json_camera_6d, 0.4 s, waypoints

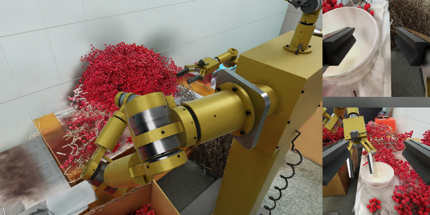R 112 -150 1146, -81 45 -37, -57 -50 65, 72. L 39 36 1146, 50 17 85, 66 56 -50, 58. Camera 767, 0 -80 -60
{"right": {"position": [0.112, -0.150, 1.146], "rotation": [-0.109, -0.743, -0.660, -0.570, -0.497, 0.654], "gripper": 0.072}, "left": {"position": [0.039, 0.036, 1.146], "rotation": [0.558, -0.814, -0.162, 0.664, 0.555, -0.501], "gripper": 0.058}}

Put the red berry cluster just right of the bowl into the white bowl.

{"right": {"position": [0.112, -0.150, 1.147], "rotation": [-0.109, -0.743, -0.660, -0.570, -0.497, 0.654], "gripper": 0.072}, "left": {"position": [0.037, 0.006, 1.119], "rotation": [0.559, -0.813, -0.162, 0.663, 0.556, -0.500], "gripper": 0.066}}
